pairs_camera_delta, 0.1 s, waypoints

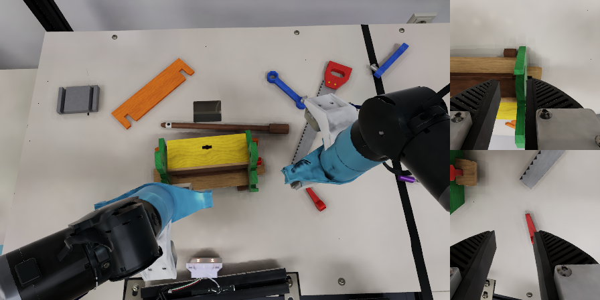R 154 50 544, -10 32 94, 96 -21 17, 39. L -100 72 538, -1 -4 100, -99 10 -1, 27. Camera 619, 0 -34 -94

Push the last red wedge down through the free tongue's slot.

R: position x=+7 y=+5 z=+11 rotation rx=+1.0 ry=-0.4 rz=-8.1 grip=-1 | L: position x=-1 y=+0 z=+0 rotation rx=-0.1 ry=+0.2 rz=+0.2
